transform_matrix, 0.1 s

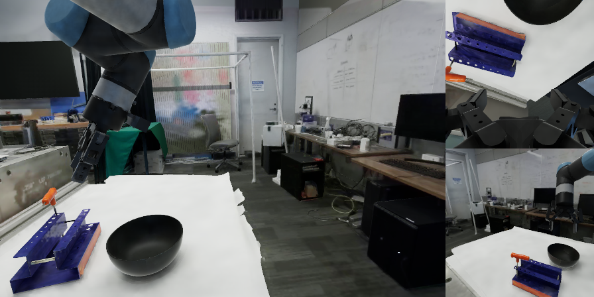R 521 107 237, -28 43 -86, -79 -62 -6, 85. Camera 110 -224 367, 97 7 -21, 6 -100 -4
matrix: 0.553 -0.786 -0.277 0.521 -0.657 -0.616 0.435 0.107 -0.512 -0.058 -0.857 0.237; gripper: 0.085

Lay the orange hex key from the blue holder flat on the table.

matrix: 0.451 -0.823 -0.345 0.580 -0.607 -0.566 0.558 0.142 -0.655 -0.043 -0.755 0.213
